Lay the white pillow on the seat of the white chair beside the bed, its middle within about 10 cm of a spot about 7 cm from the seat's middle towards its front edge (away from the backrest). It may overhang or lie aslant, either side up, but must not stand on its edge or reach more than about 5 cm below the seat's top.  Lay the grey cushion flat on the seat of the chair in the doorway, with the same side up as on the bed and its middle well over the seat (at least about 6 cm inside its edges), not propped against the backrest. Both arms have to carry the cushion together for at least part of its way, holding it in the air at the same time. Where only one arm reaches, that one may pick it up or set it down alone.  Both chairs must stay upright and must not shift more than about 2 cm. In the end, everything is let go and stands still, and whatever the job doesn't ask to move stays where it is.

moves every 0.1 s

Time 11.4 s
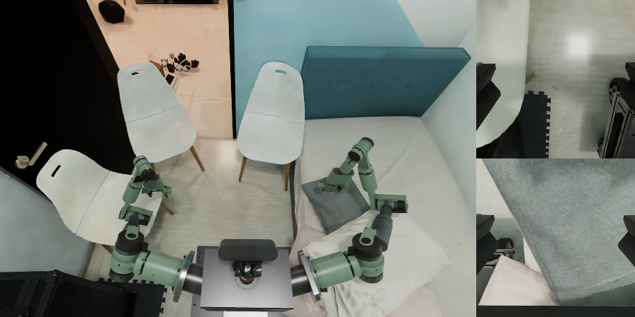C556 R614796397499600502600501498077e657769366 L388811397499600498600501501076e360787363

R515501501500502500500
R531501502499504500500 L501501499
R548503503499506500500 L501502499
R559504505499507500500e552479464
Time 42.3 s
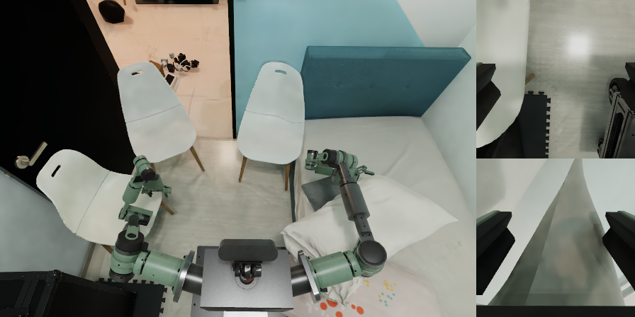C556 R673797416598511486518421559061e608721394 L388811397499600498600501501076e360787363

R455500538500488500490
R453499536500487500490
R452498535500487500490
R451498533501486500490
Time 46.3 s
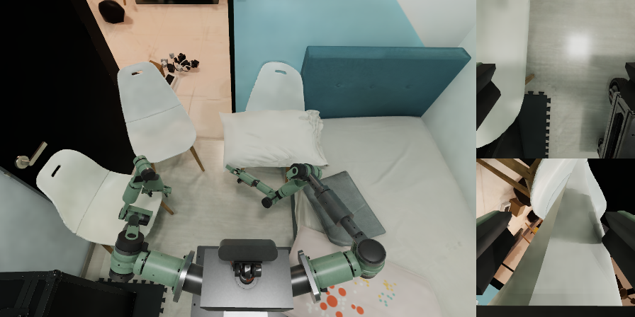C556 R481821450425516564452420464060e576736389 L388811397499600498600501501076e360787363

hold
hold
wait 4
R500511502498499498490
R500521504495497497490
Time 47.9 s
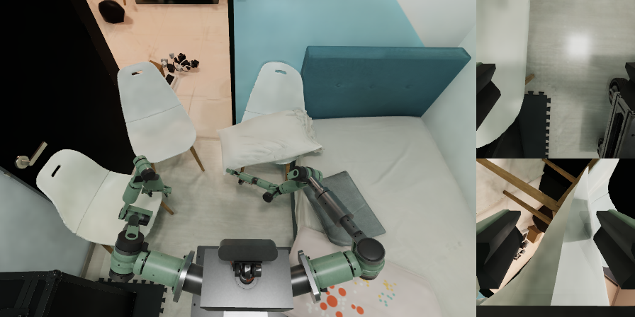C556 R480839453423533554446422470050e579743388 L388811397499600498600501501076e360787363

R501515500495501499460
R501513500495501500460e506508500
R501508500495502501490e507506500
R502504500496502501490
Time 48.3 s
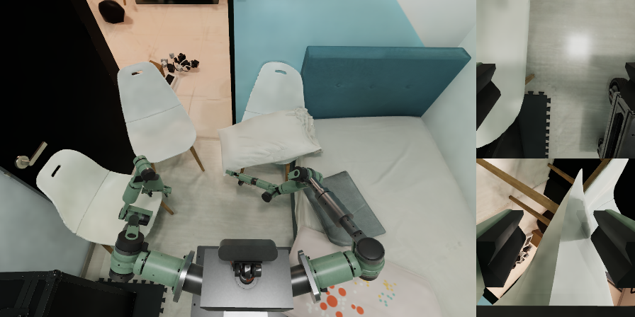C556 R480843453423535553444422471047e580746388 L388811397499600498600501501076e360787363

R501502500497501501490
R501501501497501501490
R501501500497502502490
R501502500497502502490
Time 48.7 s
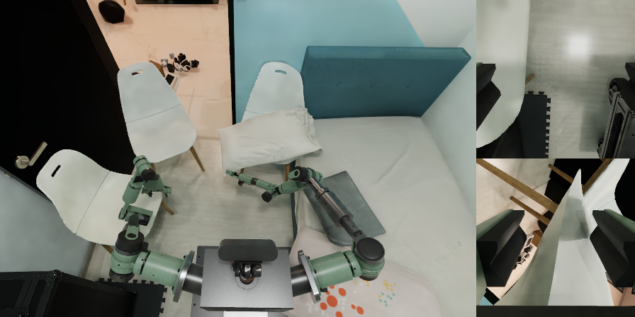C556 R480843453423536553444422472046e580746388 L388811397499600498600501501076e360787363

R501502500497501501490
hold
hold
hold
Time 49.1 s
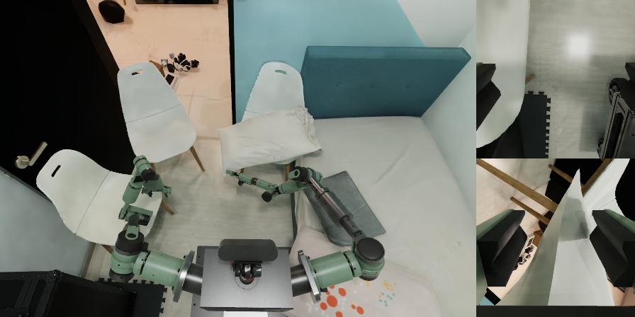C556 R480843453423536553444422473045e580746388 L388811397499600498600501501076e360787363

hold
hold
R500497500499501501531
R501494500499501501531
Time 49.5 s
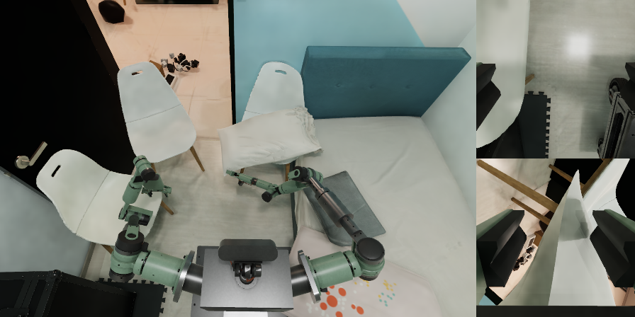C556 R481843453424536553444421474055e580745388 L388811397499600498600501501076e360787363

R501492500499500500528
R500491501499500500511
R499494501
Re504501501
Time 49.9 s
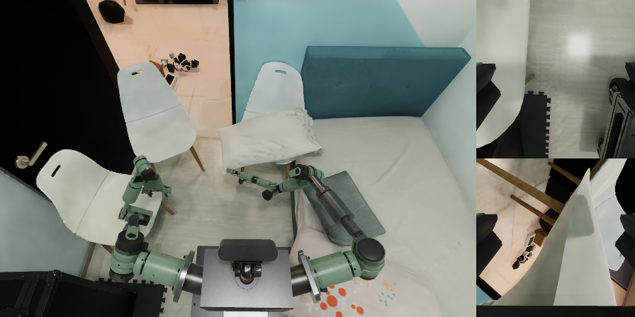C556 R481840454424536554444421474074e580742389 L388811397499600498600501501076e360787363

Re504503501
hold
hold
hold
R509497489
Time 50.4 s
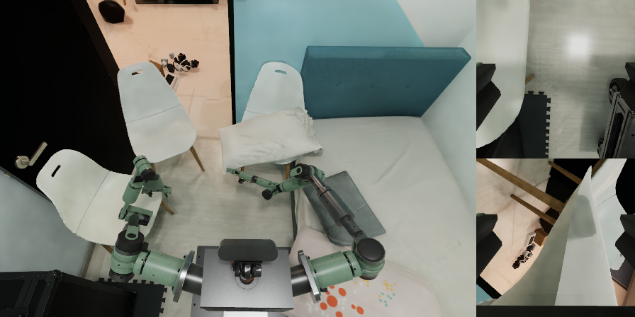C556 R482840453424537554444421475074e582741389 L388811397499600498600501501076e360787363

R518494479
R531486473497507501500
R539479469494513501500
R544471471490522501500
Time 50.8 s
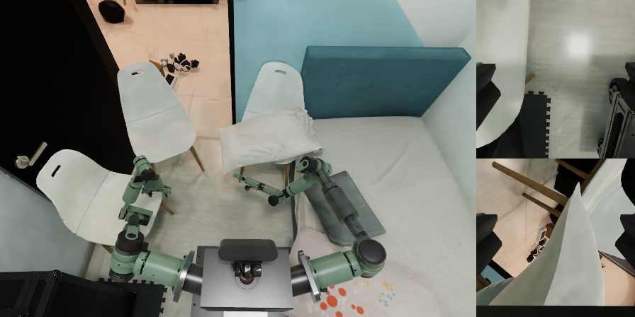C556 R492835442429539558443420483074e586732392 L388811397499600498600501501076e360787363

R546466474487529502500
R546465473486531502500
R546466472487530502500
R548470475490531503500
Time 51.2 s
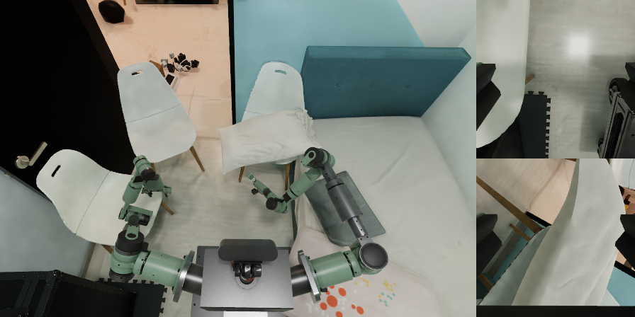C556 R515820429461551577449419528074e584714391 L388811397499600498600501501076e360787363

R549474477492532504500
R551481478496532504500
R552485479499533504500e483508496
R553493480502533505500e480521496
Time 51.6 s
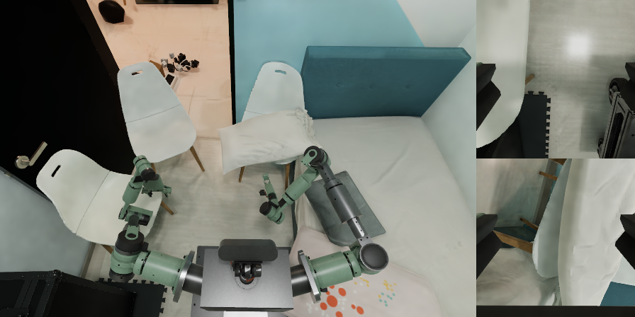C556 R534812421493554584471418550074e579713389 L388811397499600498600501501076e360787363

R554496481505534505500
R556502482507535504500
R556504483509535504500
R557505483509535503500
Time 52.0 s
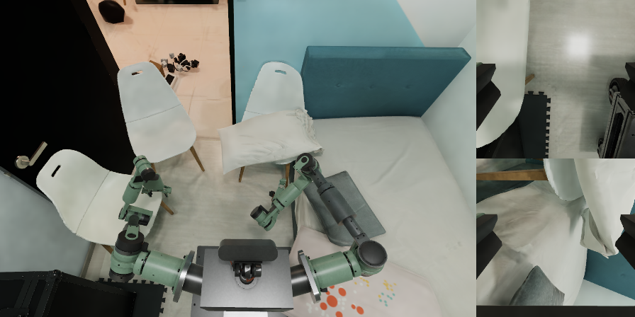C556 R560812413539544581508411545074e574731388 L388811397499600498600501501076e360787363

R557505483509535503500
R550510485512531500500
R543515488514527496500
R524524492516516490500
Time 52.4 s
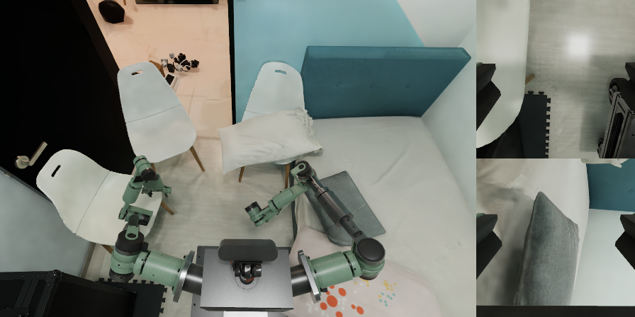C556 R580816408571528565519404520074e574748385 L388811397499600498600501501076e360787363

R508529496517507484500
R500524496512502486500
R499516497508501491500
R499508499504500496500
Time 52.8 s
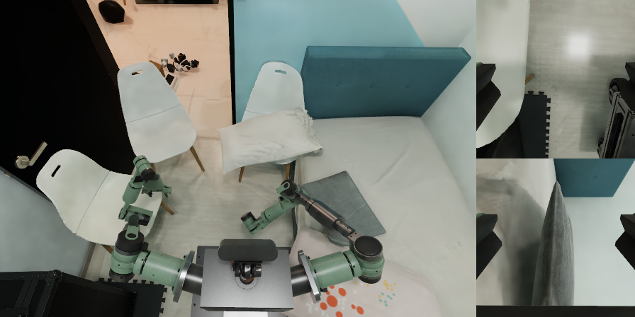C556 R581824407577505564504400504074e565765375 L388811397499600498600501501076e360787363

R500503499
hold
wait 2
R510502505
R520503510
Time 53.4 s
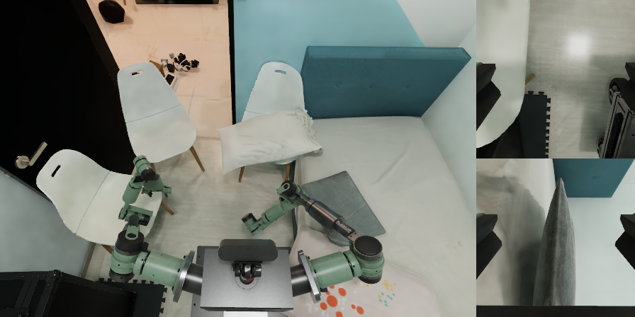C556 R582825407576504564502400503074e566766374 L388811397499600498600501501076e360787363

R523503513
R522503514
R521501515
R520500516e521500508
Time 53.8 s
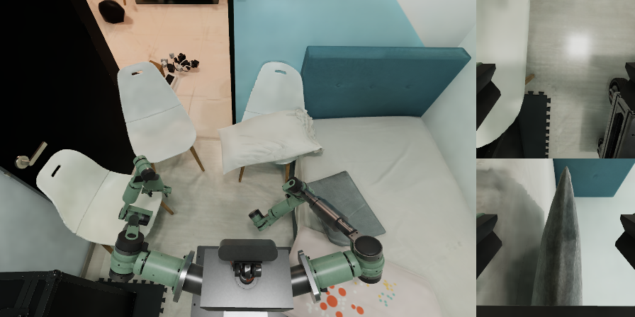C556 R593826414576504564502400503074e574765379 L388811397499600498600501501076e360787363

R516500513e518502506
R512501510
R506501505500501500460
R502500502500501500460
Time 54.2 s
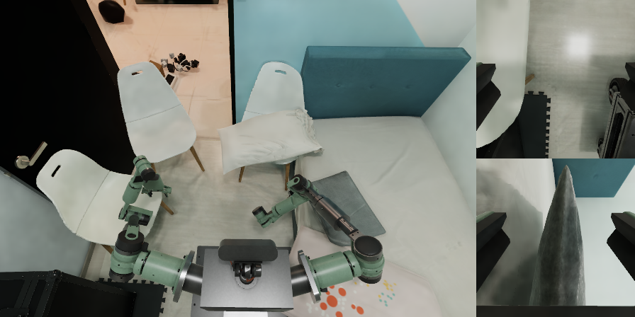C556 R596826417577504564502400503066e578765380 L388811397499600498600501501076e360787363

R500500500500500500460
R500500500500500500460
R500500500500500500466
R500500500500500500467
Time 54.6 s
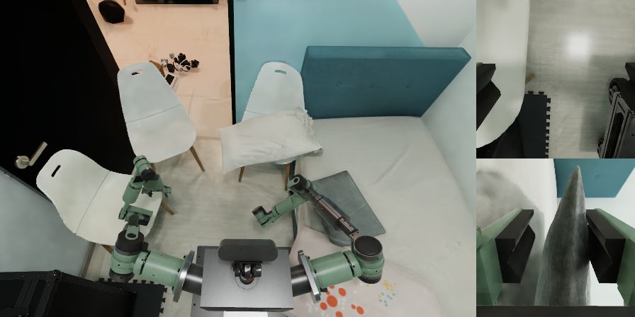C556 R596827417577504564503400503034e578764381 L388811397499600498600501501076e360787363

R500500500500500500467
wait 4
R499486499499500499490 L507496510506502503500
R497473499499499498490 L514493519512505505500
R490457499498495496490 L523490530519508507500e495486509
